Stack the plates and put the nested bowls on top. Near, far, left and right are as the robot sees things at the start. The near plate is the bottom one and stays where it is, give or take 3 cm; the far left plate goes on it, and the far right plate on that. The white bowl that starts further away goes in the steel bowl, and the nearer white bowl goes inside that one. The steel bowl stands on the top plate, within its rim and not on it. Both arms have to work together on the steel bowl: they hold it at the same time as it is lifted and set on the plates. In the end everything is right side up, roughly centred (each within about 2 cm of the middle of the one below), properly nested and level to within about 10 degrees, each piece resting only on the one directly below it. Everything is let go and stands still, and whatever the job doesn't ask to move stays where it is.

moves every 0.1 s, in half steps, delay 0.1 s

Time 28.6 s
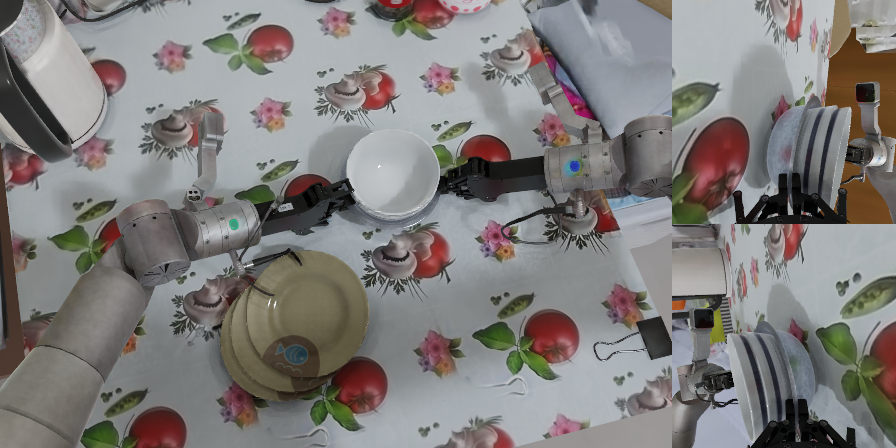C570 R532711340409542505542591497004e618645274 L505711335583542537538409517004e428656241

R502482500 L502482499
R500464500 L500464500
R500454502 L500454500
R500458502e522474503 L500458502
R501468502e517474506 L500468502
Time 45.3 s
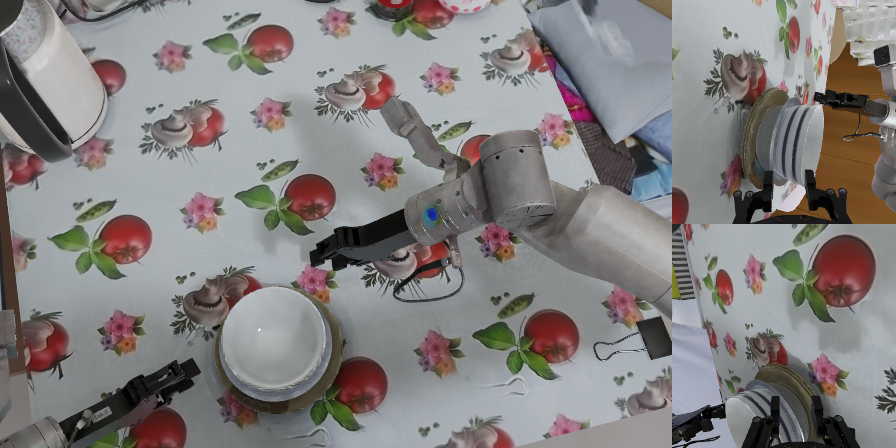C570 R497702311429570491569572509030e608654272 L460697277575542551535409524030e396613191

hold
hold
hold
hold
hold
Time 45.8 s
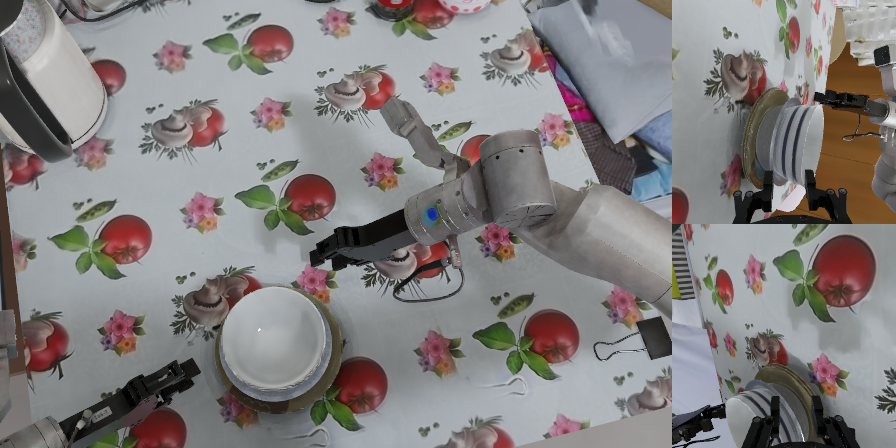C570 R497702311429570491569572509030e608654272 L460697277575542551535409524030e396613191

done
